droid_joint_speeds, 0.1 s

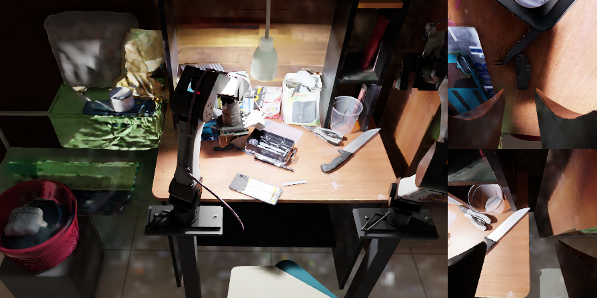R joints -16 58 74 -51 -15 -8, 274 -348 314, 84 3 -55, 1 -100 -3, 87. L joints -23 105 68 -48 3 59, 307 205 41, 7 -8 -99, -99 -14 -6, 37. Camera -697 184 1033, 70 1 -72, 2 -100 0

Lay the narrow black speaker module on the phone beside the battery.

[0.00, 0.00, 0.00, 0.00, 0.00, 0.00, 0.00, 0.00, -0.03, -0.01, -0.01, 0.02, 0.01, 0.57]
